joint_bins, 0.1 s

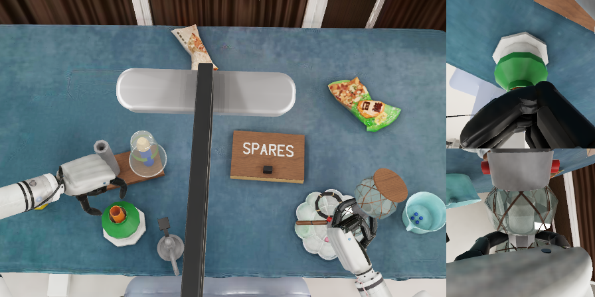R joints 21 -108 -28 -46 -79 115 -95, 354 -324 138, 86 -50 -15, 52 82 25, 38, tips 1 98 122, -13 131 148, -18 70 92, -34 75 80, -51 77 69. L joints -61 -71 33 -64 101 72 -39, 369 235 116, -38 -32 -87, 64 -77 0, 52, tips 0 91 127, 16 136 147, 20 69 88, 37 74 78, 53 77 69. Camera 7 -18 1209, 42 0 -91, 0 -100 0

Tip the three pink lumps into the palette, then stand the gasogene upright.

123 127 137 133 115 124 121 54 128 128 128 128 128 128 128 128 128 128 128 128 128 128 128 128 128 128 128 128 128 128 139 128 128 128 128 128 128 128 128 128 128 128 128 128 128 128
